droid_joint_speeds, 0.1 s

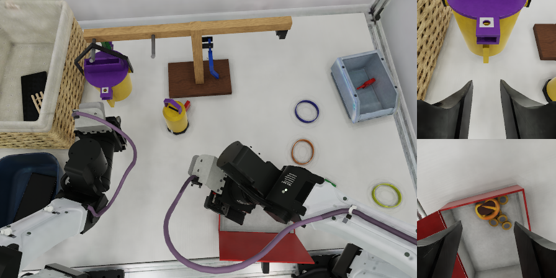R joints 50 81 51 -32 -10 -16, 180 -59 98, 18 47 -87, 94 -35 1, 64. L joints -21 86 23 50 -21 -6, 376 223 114, 97 1 -24, 1 -100 1, 32. Camera 68 -4 811, 33 -1 -94, -7 -100 -1

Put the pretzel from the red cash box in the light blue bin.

[0.00, 0.04, -0.07, 0.10, -0.01, -0.03, 0.20, 0.00, 0.00, 0.00, 0.00, 0.00, 0.00, 0.60]
